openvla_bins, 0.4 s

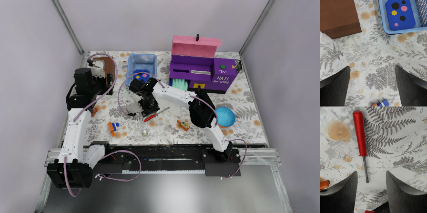R -44 16 974, -14 48 87, -50 -79 36, 41. L -269 -109 844, 11 -52 85, 99 14 -4, 70. Camera 940, 2 -47 -88

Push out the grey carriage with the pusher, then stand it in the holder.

128 128 128 128 127 128 110 128 128 128 128 128 128 193
